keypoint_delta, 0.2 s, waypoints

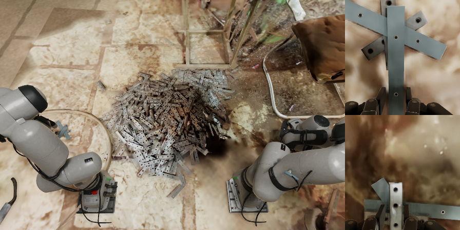R 678 1179 377, 0 100 0, 45 0 90, 30. L -771 1186 400, 0 100 0, 90 0 -43, 33. Camera 1214, -1 90 44, 100 1 0

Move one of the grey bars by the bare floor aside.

R499511502499499500500500499 L500511501504501498495501501
